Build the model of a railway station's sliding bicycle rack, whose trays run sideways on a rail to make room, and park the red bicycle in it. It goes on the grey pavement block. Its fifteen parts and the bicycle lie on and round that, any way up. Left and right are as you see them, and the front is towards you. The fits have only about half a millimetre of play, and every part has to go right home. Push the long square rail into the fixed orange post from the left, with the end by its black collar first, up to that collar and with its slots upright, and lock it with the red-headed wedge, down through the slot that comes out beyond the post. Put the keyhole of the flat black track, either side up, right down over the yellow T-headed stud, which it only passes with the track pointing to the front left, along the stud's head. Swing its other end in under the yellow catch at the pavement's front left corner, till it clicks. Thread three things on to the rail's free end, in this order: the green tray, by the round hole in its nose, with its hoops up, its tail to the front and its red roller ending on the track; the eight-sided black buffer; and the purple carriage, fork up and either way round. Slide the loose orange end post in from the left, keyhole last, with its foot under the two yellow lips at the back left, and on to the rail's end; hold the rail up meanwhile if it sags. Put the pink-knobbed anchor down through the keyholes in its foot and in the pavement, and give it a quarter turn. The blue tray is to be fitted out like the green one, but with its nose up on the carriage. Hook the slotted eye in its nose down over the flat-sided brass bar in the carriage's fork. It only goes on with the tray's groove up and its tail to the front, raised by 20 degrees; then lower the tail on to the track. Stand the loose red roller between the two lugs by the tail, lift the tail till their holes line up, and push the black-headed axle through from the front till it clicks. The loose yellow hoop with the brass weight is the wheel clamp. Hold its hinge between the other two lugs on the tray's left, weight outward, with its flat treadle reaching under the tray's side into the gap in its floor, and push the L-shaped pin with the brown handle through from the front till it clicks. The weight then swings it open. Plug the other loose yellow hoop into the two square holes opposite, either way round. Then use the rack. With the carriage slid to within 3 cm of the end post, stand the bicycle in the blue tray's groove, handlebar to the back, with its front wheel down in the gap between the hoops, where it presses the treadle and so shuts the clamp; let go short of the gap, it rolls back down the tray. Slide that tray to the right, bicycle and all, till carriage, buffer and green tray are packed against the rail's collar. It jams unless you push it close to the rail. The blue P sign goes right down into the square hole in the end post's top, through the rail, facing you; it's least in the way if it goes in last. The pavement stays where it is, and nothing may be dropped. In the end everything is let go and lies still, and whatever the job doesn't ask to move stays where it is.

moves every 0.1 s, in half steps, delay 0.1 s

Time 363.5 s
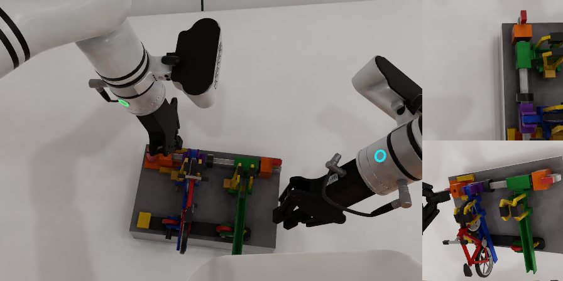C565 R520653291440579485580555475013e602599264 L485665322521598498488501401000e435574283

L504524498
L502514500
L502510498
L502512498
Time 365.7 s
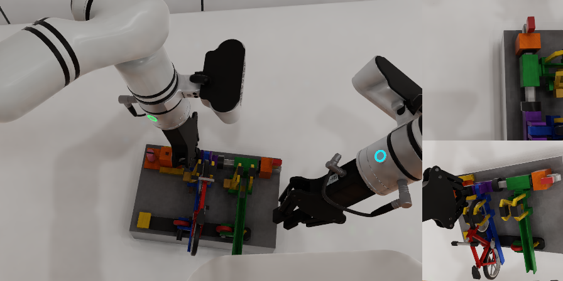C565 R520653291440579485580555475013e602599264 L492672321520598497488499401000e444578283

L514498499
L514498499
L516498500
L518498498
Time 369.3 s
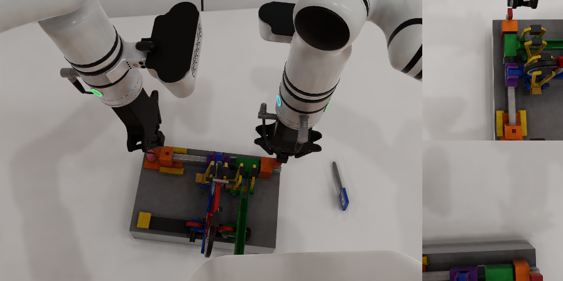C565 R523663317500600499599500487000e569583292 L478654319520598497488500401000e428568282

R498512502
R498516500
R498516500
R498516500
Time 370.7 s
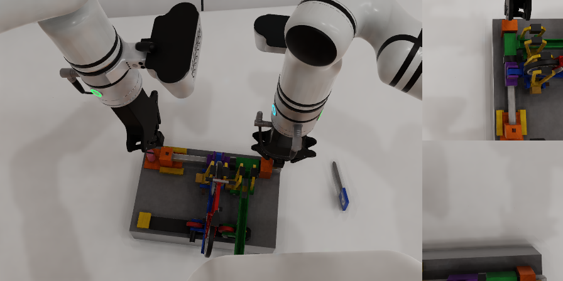C565 R523669318500600500599500488000e568585291 L478655319520598497488500401000e427568281

R498506500
R498506500
R498506500
R498506500
R498506500
R498506500
R498506500
R498506500
R498506500
R498506500
R498506500
R498504500
R498474500 L482510502507508491500
R498446500 L463520504514516481500
R498454504 L463516504509506487500
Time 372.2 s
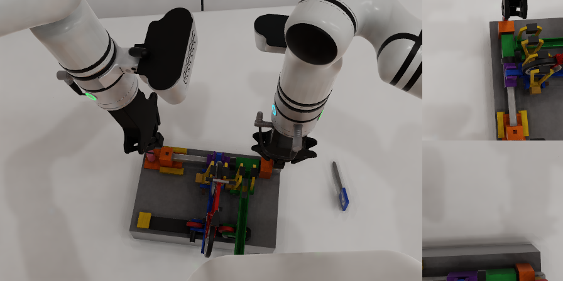C565 R523666317500600499599500488000e569585291 L477656320525597499482504402000e424570279

R516476498506496501500 L472530503509504489500
R534484485510494501500 L475548505514512485500
R538488484510494499500 L464554500511510489500
R544508480512492499514 L470554503511506487500
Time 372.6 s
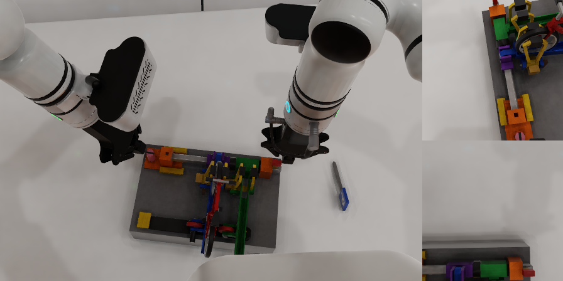C565 R526661315499600504600501491000e575584291 L470664320533594505475514404000e415577272

R555524475516490500514 L476558504512508485500
R557530472516492500512 L472560499509506487500
R555530474516492500500 L480560500509504489500
R553528473516492500500 L486562503507504491500
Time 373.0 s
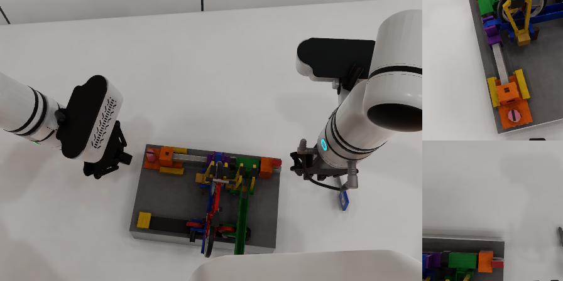C565 R536665311499599515600501497014e587588285 L464675321541590511469525408000e411585265

R551526473514492499500 L490558501505504492500
R530516483508494499500 L498534502503500494500
R525514489506498499500 L502512500
R525512491508496501500 L506498503
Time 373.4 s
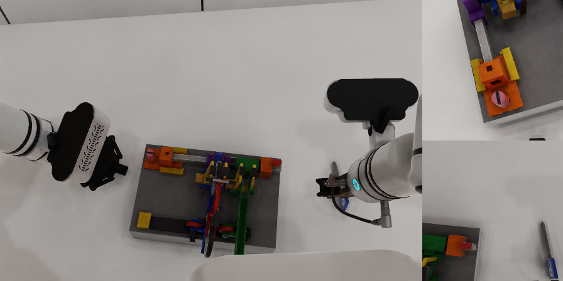C565 R545670306498597524600501503014e598592276 L461685321545588512467529410000e413591263

R530514485506496499500 L504496502
R521510490506498499500 L504498502
R515508493506498501500 L502498502
R513506493 L502498504
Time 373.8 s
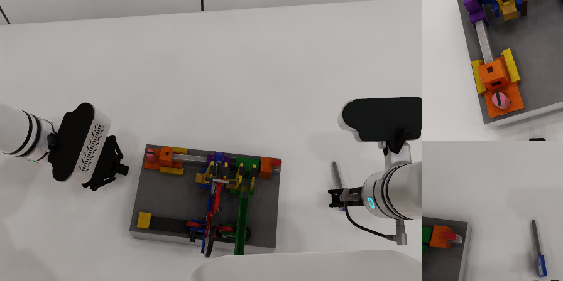C565 R549672304498596528600500505014e602592272 L461685321545588512468529410000e413592263

R515506493504498500500 L502498502
R513506495
R513506493504498498500
R511504495
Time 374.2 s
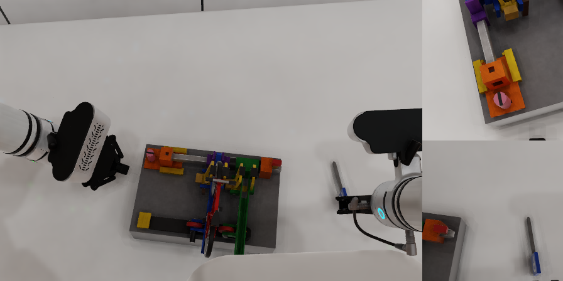C565 R552673303498595531600500507014e605593269 L461685321545588513468529410000e413592263

R504502496
hold
hold
hold
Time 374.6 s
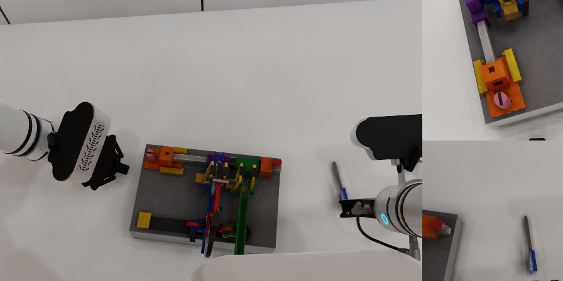C565 R553674302498595531600500507014e606593267 L461685321545588513468529410000e413592263

R500522518
R499542532
R499540528
R496532520
R494530517
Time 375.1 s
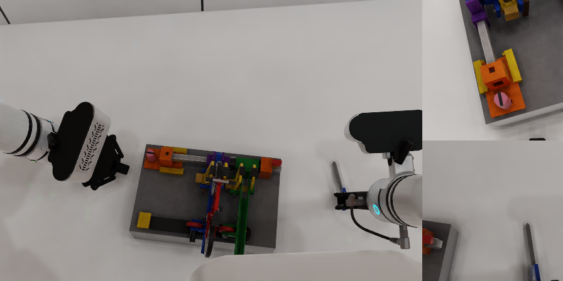C565 R553681308498595532600500507014e604595267 L462685321546588513468529410000e413592263

R494526516
R495518512
R497514508
R495514506
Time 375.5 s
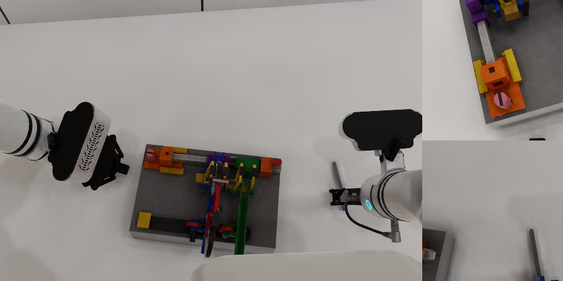C565 R553686310498595532600500507014e603596267 L462685321546588513468529410000e413592263

R496514504
R496514504
R498512504
R498510504500498500496
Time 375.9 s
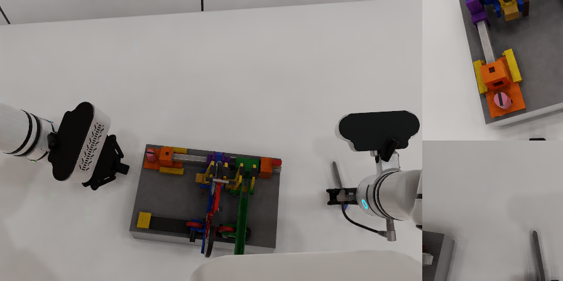C565 R552688311498595532600500507014e602597267 L462685321546588513468529410000e413592263

R498510502
R498506500500500500487
R498502500500500500489
hold
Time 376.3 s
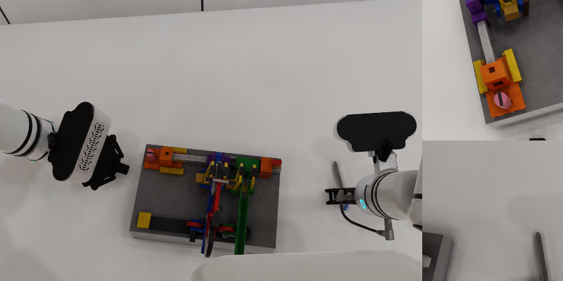C565 R552689312498595532600500507005e603596267 L462685321546588513468529410000e413592263

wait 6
R506468501499504506497
R516434504499508510497
R526426517498518516497
R524436517496526524497
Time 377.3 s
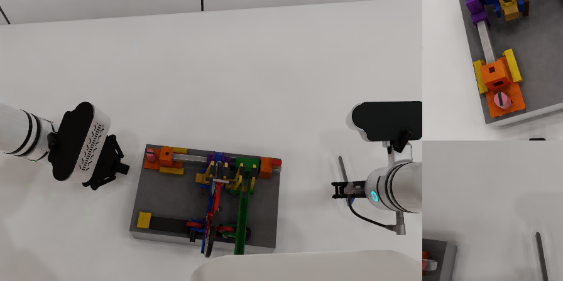C565 R553681312494595531600506503005e606593267 L462685321546588513468529410000e413592263

R511448515495528528497
R497456512495528528497
R483464510493528527497
R477466512491528527497
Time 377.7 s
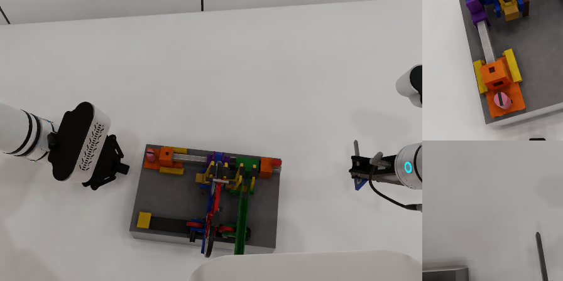C565 R553671315481594529595525483005e613587263 L462685321546588513468529410000e413592263

R471470511491526527497
R467472511491526527497
R463474508487526527497
R459474508487526527497
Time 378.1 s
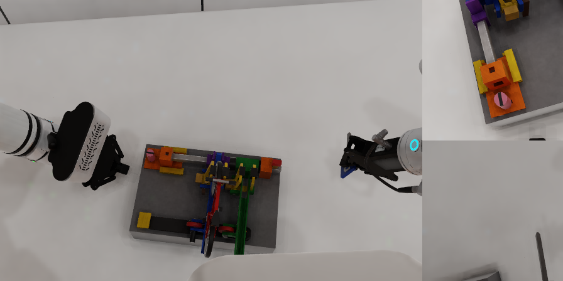C565 R546664317467590527581542460005e614588261 L462685321546588513468529410000e413592263

R455476509487526527497
R451476509485524527497
R453478509483524526497
R451476511483524526497
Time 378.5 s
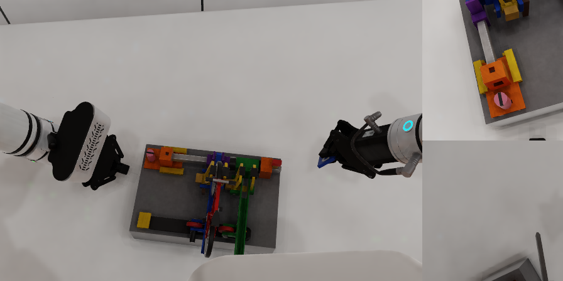C565 R538660318456586525565549443005e613590261 L462685321546588513468529410000e413592263

R451476509483524526497
R449474509483522526497
R449474509481522526497
R449474511479522526497
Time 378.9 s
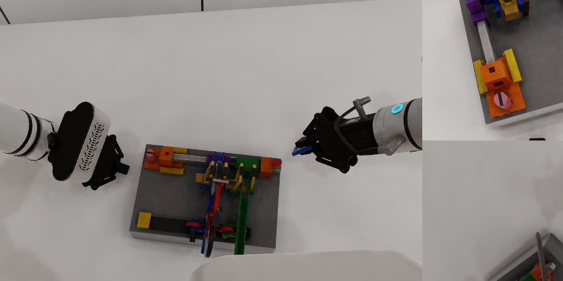C565 R527655320443579522541550424005e609594262 L462685321546588513468529410000e413592263

R447476511477520526497
R447478511477518526497
R445480508477518524497
R443480508475520524497
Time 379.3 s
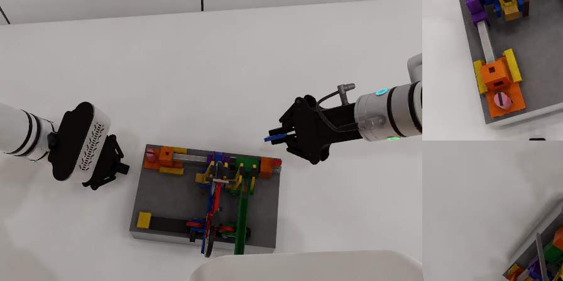C565 R518652321434573518523543413005e605597264 L462685321546588513468529410000e413592263

R435480507475518524497
R433482507475516524497
R429486507475516524497
R427488507473516523497
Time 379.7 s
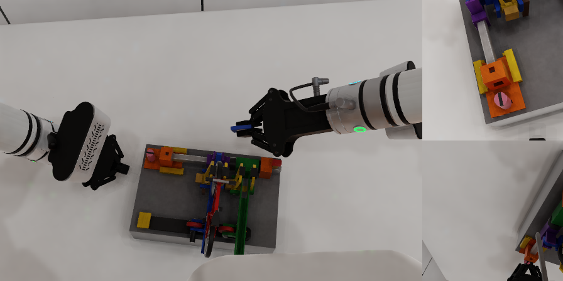C565 R503649322424563514502525403005e597601267 L462685321546588513468529410000e413592263

R451492503484508514497e478504514
R451496503487506513497e478504514
R441502506482510514497
R434502501482510514497
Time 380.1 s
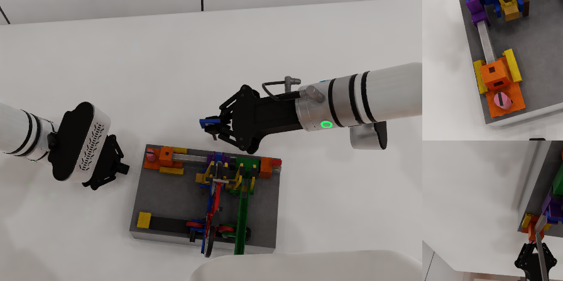C565 R494648323419557512494514401005e592603269 L462685321546588513468529410000e413592263

R442506498487506511497
R454510501491504507497
R464510500493502505497
R470508501495502506497
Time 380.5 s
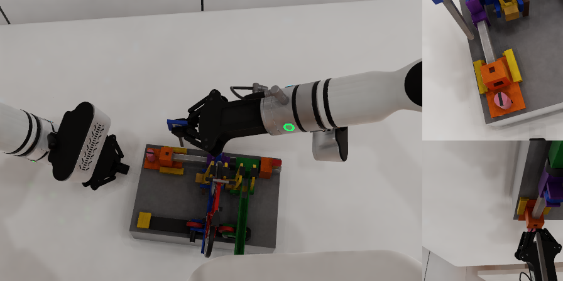C565 R482651323415552511489503401005e584606270 L462685321546588513468529410000e413592263

R476506502
R480502500498502504497
R486500501
R494506501
